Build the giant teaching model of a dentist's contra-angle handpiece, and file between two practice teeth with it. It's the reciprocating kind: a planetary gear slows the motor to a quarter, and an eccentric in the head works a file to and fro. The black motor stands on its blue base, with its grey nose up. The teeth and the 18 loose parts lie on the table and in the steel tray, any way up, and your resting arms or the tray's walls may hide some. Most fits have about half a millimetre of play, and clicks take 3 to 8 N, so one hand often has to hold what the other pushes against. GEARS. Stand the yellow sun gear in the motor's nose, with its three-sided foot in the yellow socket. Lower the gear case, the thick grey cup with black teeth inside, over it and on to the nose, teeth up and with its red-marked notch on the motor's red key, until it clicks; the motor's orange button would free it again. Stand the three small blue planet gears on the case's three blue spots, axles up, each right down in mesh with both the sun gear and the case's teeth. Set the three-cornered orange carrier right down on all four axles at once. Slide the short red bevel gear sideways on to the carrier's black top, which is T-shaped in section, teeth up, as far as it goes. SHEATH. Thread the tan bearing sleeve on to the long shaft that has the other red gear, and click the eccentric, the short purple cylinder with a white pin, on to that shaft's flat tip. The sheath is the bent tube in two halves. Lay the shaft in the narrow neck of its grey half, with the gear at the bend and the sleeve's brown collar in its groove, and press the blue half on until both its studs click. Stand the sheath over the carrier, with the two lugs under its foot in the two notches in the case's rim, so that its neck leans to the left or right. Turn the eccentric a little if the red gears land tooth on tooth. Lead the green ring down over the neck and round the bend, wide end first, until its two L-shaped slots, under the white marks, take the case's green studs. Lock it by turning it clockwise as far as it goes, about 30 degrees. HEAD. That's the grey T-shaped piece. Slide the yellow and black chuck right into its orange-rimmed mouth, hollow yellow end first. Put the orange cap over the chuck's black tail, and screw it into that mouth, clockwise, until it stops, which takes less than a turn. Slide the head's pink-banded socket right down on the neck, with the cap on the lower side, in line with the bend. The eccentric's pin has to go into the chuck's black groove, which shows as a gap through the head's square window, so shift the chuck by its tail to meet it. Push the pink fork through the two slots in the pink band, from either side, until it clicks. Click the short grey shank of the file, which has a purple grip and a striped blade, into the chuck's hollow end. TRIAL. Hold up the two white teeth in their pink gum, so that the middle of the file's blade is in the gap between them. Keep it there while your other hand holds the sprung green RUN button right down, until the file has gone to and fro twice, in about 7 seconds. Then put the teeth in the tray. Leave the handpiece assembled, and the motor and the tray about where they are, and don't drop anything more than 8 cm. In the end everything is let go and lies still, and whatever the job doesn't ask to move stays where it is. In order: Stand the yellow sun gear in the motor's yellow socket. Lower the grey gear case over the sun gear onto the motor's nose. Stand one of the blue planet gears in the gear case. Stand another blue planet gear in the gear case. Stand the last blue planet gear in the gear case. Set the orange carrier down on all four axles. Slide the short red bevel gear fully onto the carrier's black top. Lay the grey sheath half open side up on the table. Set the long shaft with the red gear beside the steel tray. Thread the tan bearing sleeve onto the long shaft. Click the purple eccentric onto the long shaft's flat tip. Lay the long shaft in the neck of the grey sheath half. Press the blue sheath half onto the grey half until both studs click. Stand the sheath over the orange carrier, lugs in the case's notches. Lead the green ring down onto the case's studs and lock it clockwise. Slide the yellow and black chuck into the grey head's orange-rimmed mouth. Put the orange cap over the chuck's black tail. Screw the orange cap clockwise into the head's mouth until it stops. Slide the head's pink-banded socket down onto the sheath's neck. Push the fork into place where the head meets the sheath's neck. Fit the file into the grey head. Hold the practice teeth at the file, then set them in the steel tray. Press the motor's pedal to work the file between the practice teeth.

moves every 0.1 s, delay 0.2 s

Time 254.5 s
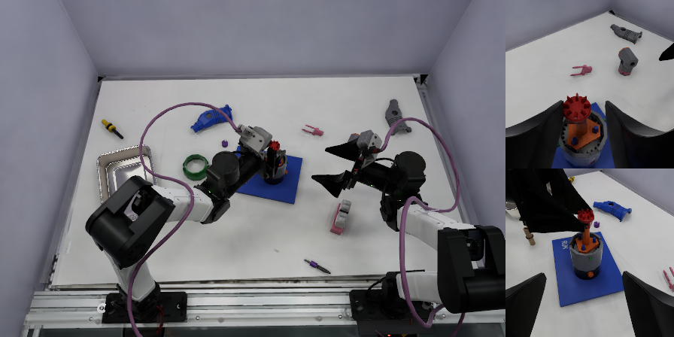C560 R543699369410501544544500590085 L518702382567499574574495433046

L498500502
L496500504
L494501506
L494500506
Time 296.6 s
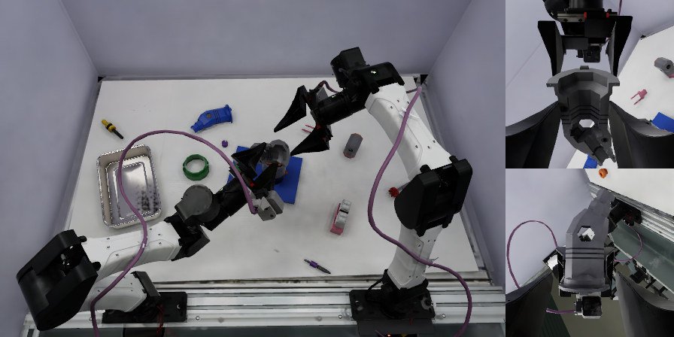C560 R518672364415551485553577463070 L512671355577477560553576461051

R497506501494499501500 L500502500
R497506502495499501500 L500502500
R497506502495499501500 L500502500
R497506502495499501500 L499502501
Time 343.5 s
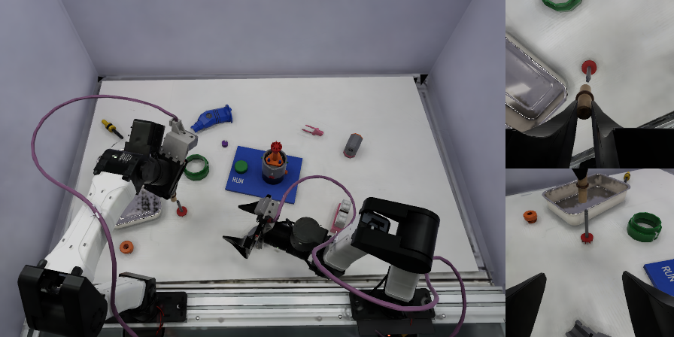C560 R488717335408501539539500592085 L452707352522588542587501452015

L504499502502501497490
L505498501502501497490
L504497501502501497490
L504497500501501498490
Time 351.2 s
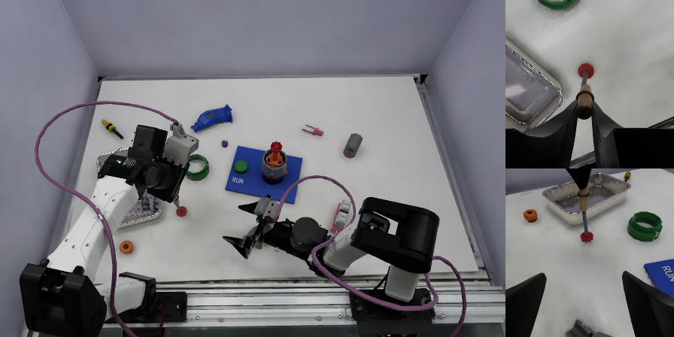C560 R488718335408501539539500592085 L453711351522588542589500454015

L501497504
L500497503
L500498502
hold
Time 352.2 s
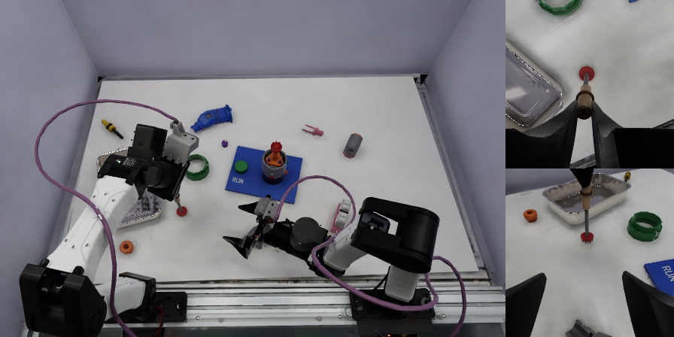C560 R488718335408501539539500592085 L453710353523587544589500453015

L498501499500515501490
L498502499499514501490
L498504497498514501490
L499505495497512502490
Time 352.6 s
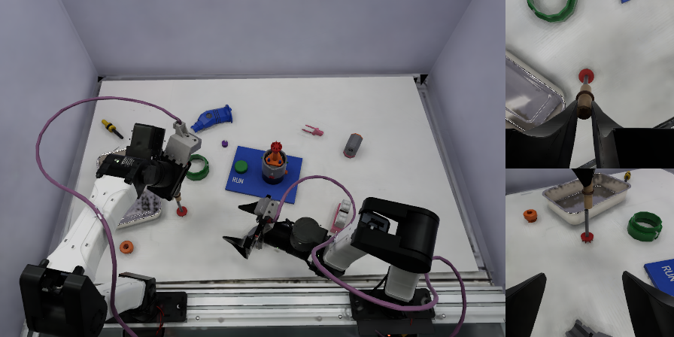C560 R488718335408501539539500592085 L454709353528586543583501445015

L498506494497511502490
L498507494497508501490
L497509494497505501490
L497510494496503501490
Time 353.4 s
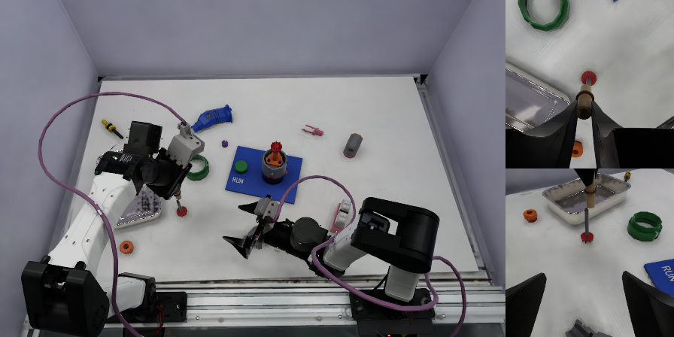C560 R488718335408501539539500592085 L454709354533585541576502435015

L497511494496501501490
L497512494496501501490
L497511494496501501490
L497511494496501501490
L498509494497501501490
L499506496
L499506496
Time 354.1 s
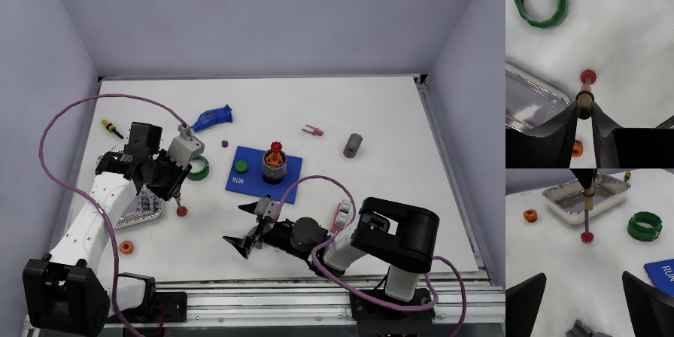C560 R488718335408501539539500592085 L454711353533586539576501434015

L499506495
L498506494497500501490
L498506493496499501490
L498506493496499501490
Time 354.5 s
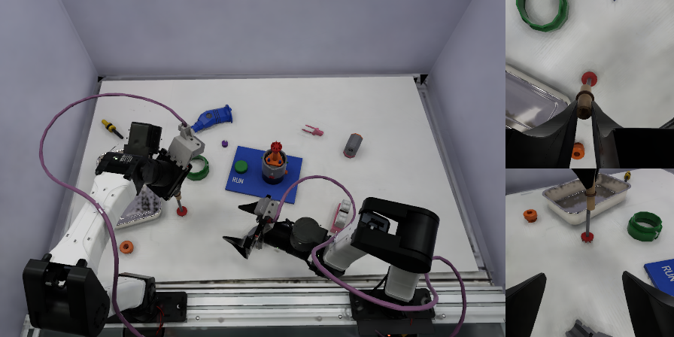C560 R488718335408501539539500592085 L454711354533585540575502434015

L498506494496499501490
L498506494496499501490
L498506494496499501490
L498506494496499501490
L498504494496499501490
L498501494496499501490
L498499494496499501490
L498497494496499501490
L498497494496499501490
L498497496497499501490
L499497497
L499497498
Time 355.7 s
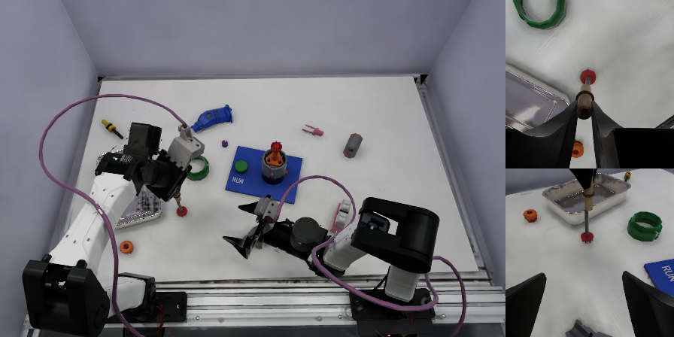C560 R488718335408501539539500592085 L454711353533586539575501434015

L499497498
L499496498
L499496499
L499496500
L499497502
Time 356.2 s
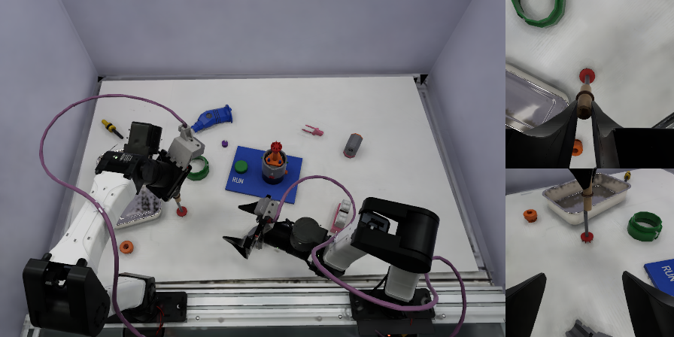C560 R488718335408501539539500592085 L454711352533587537575500434015

L500497504
L500497505
L501496505
L501497505
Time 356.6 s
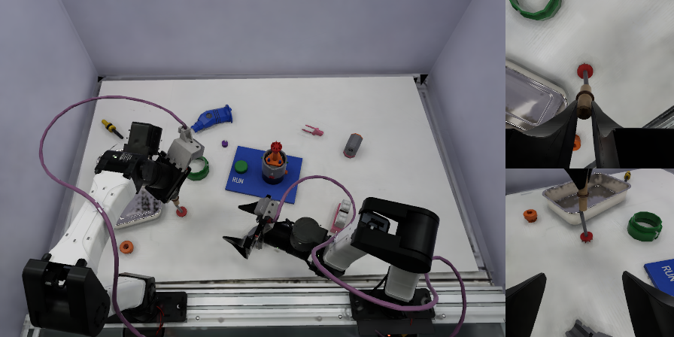C560 R488718335408501539539500592085 L453711351532588535575499434015

L501497505
L501497505
L501497505
L501497505
L501497504
L501497504
L501497503
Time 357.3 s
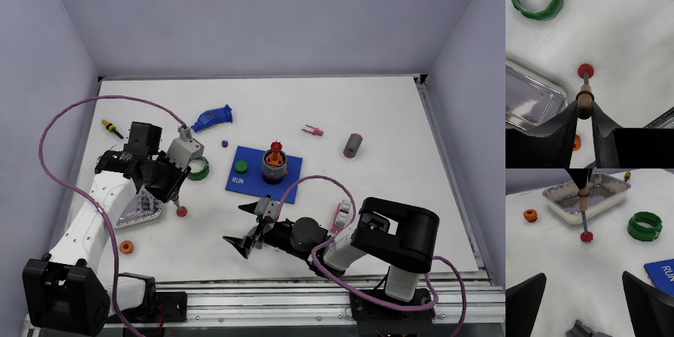C560 R488718335408501539539500592085 L453711351532588536576500434015

L501498502
L500498501
hold
hold
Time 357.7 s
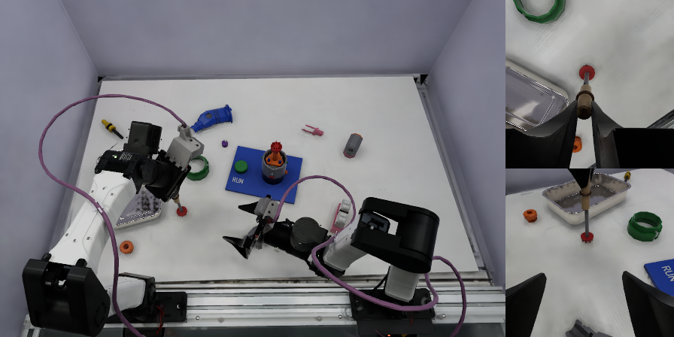C560 R488718335408501539539500592085 L453710352532587537576500434015

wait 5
L501500499500497499490
L502500499500492500490
L501500499500488500490
L500501500500486500490
L499502499500487501490
L498503499500487501490
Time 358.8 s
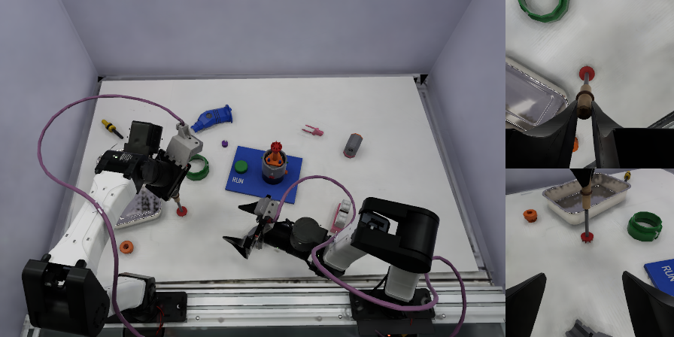C560 R488718335408501539539500592085 L453710353530587539580500439015

L498505498500489501490
L499506497500490501490
L499508496500493501490
L499511495499495502490
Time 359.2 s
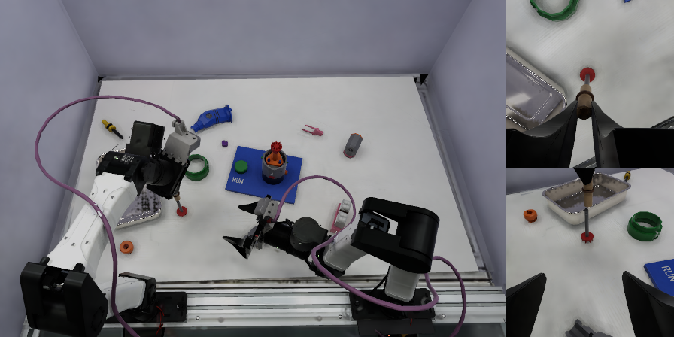C560 R488718335408501539539500592085 L453709353526586543586500448015

L498514495498497502490
L499515495498498502490
L499514495
L499513495
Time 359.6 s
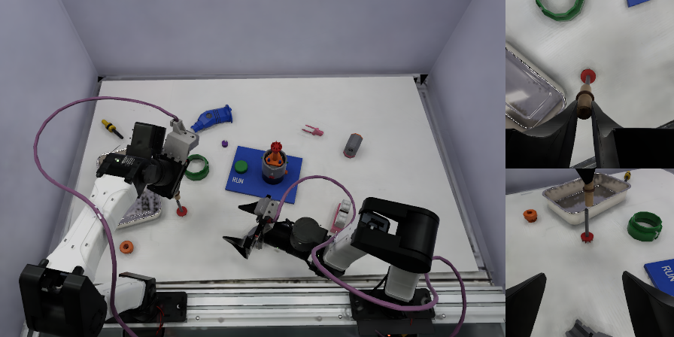C560 R488718335408501539539500592085 L453709354524586545588501452015

L499511494
L499510494
L499511494
L499509495
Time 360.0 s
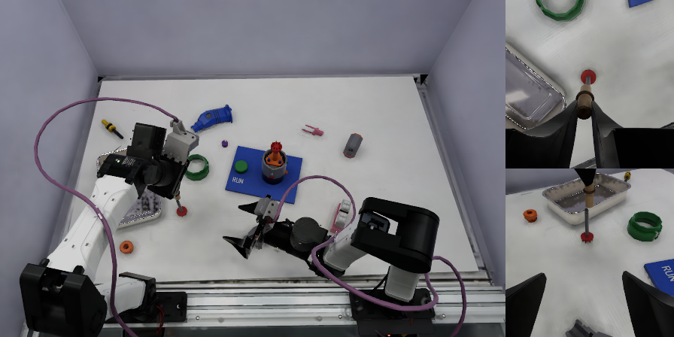C560 R488718335408501539539500592085 L453710354523586545588501453015

L499504497
hold
hold
hold
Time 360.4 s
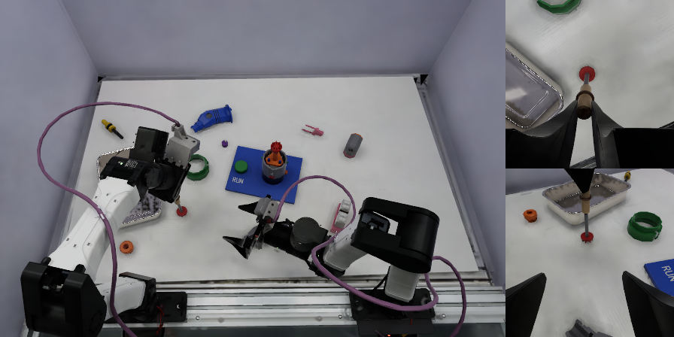C560 R488718335408501539539500592085 L453712352522587544588501453015

L500507500
L499515500
L499520500
L500521502
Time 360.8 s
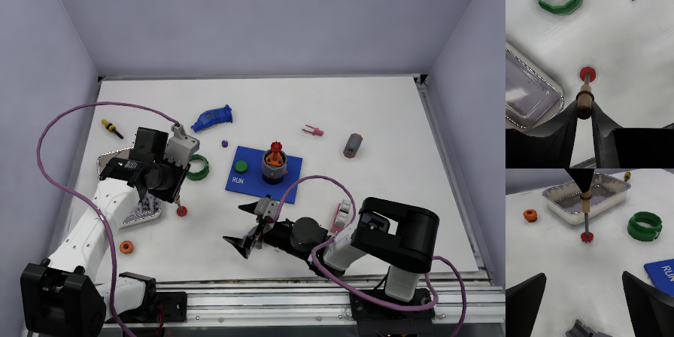C560 R488718335408501539539500592085 L453713352522587544588502453015

L500520503
L500520505
L500519506
L501517506
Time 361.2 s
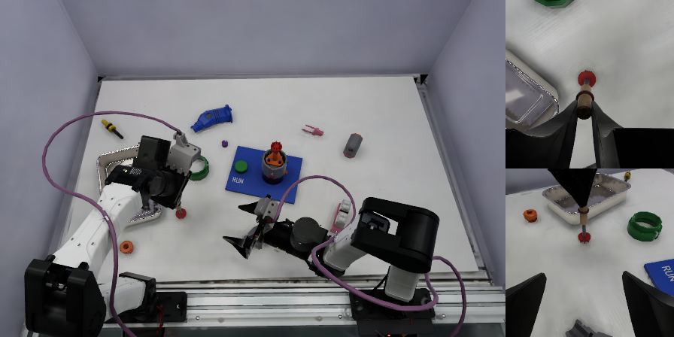C560 R488718335408501539539500592085 L452720351522588543588501453015

L500515506
L500511505
L500509504
L500509504
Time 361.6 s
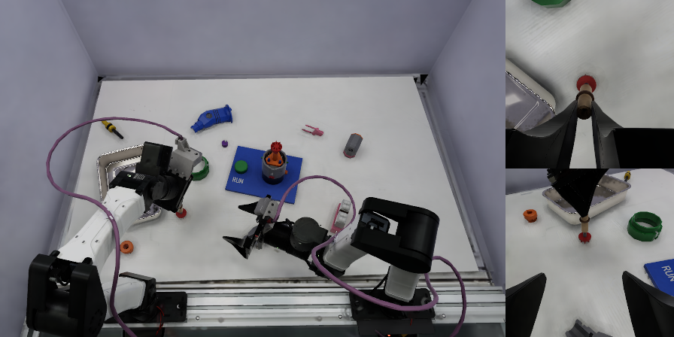C560 R488718335408501539539500592085 L453725352522587544588501453015

L500511503
L499513502
L499512501
L499509502
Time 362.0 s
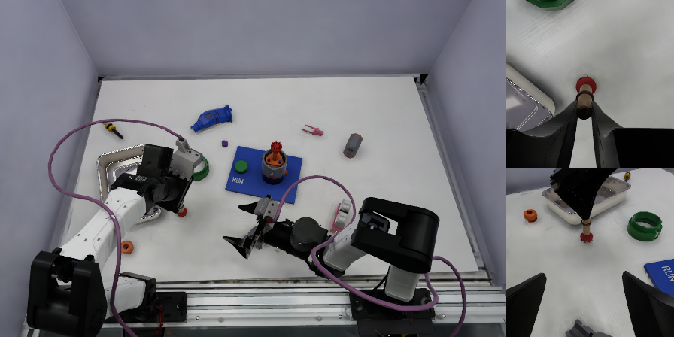C560 R488718335408501539539500592085 L453727352522587545588502453015

L499506502
L499504502
L499504501
L499504500
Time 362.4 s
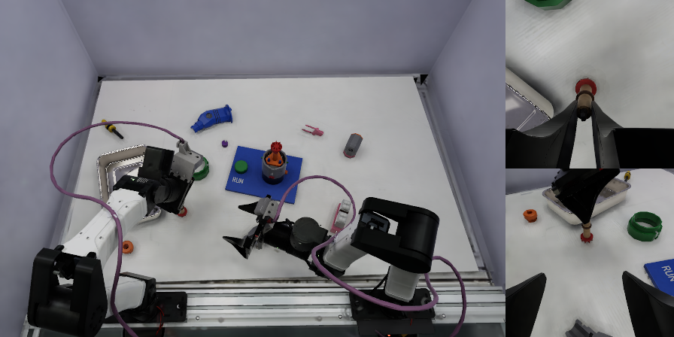C560 R488718335408501539539500592085 L453728352522587545588502453015

L499504500
L499504500
L499503500
L499503500
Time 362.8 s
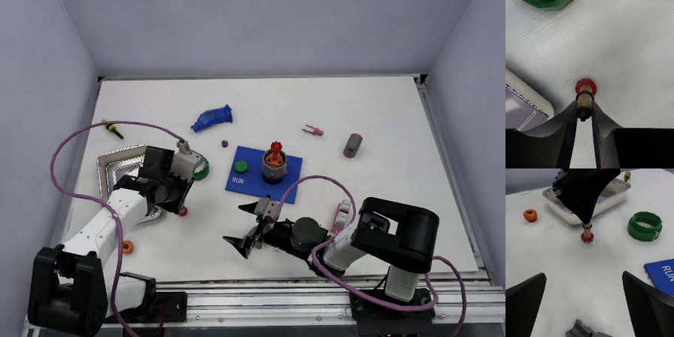C560 R488718335408501539539500592085 L453729353522586545588502453015

L499503499
L500503499
L500503499
L500503499
L500503499498500500515
L500503499498500500515
L500503499498500500514
hold
L501488500
L501479500
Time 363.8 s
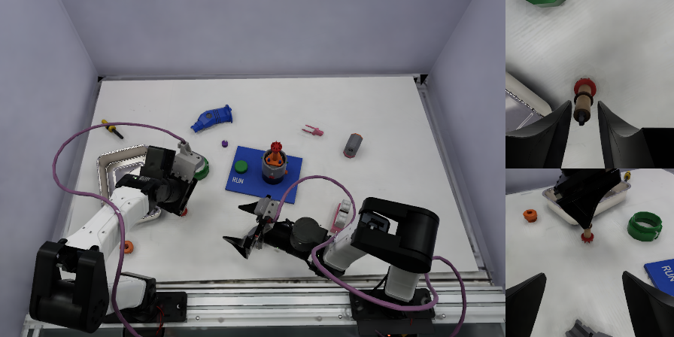C560 R488718335408501539539500592085 L453730352522588543588501453029

L501465499
L501452502
L501458502
L500474498
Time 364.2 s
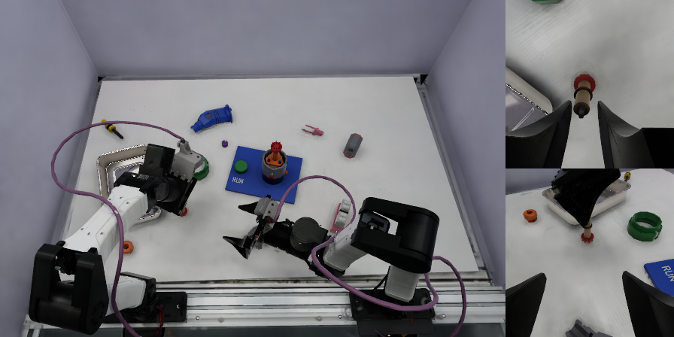C560 R488718335408501539539500592085 L453727352522588542588501453029

L499490493
L499494494
L500493498
L500492499
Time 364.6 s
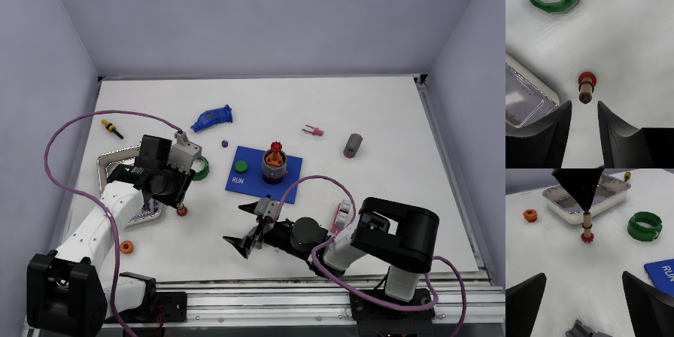C560 R488718335408501539539500592085 L453720353522587543588501453029

L501491501
L501492502
L501494502
L501498501
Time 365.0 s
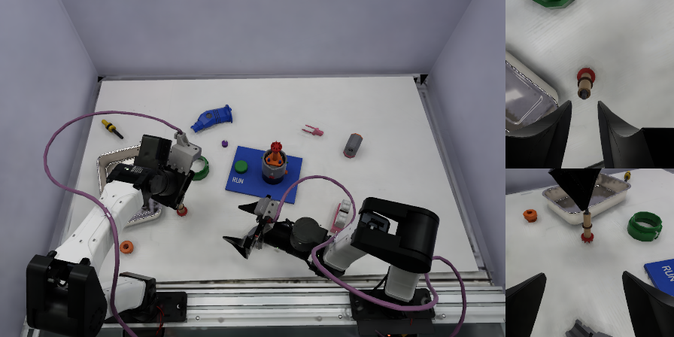C560 R488718335408501539539500592085 L453719352522588542588501453029

hold
hold
hold
L502501504499497498525
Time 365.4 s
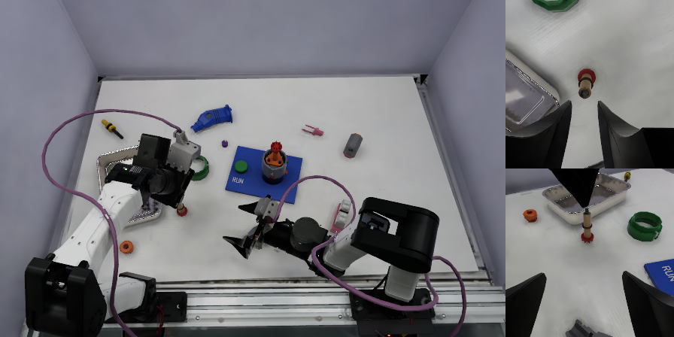C560 R488718335408501539539500592085 L453718352522587543588501453029

L503501508497494497525
L504502512495490496517
L505505513494488495500
L506508515491484493500
